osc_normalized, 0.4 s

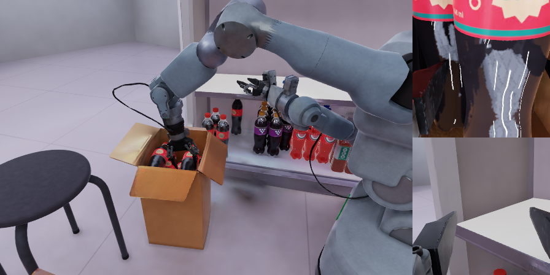R 514 -28 450, 96 -27 7, -27 -96 0, 56. L 530 302 201, -21 -5 -98, -82 -53 21, 71. Camera 7 821 769, 55 -66 -51, -77 -64 0

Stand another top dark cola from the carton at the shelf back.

[-0.029, 0.026, 0.058, -0.005, -0.009, 0.007, -0.11, -0.007, -0.009, -0.035, -0.004, 0.001, 0.000, -0.38]
